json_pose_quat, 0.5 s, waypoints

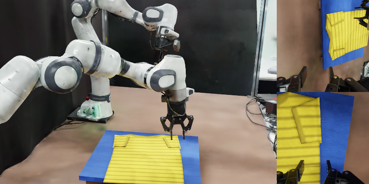R 539 31 175, 8 1 -100, 98 19 8, 47. L 376 348 383, -12 -47 -88, 5 -88 46, 46. Camera 668 -1144 765, -24 92 -31, 97 25 0
{"right": {"position": [0.539, 0.031, 0.175], "rotation": [0.028, 0.637, 0.770, 0.032], "gripper": 0.047}, "left": {"position": [0.376, 0.348, 0.383], "rotation": [0.241, 0.968, 0.010, -0.067], "gripper": 0.046}}

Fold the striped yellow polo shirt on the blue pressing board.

{"right": {"position": [0.541, 0.032, 0.174], "rotation": [0.028, 0.636, 0.770, 0.035]}, "left": {"position": [0.378, 0.348, 0.382], "rotation": [0.241, 0.968, 0.008, -0.069], "gripper": 0.047}}
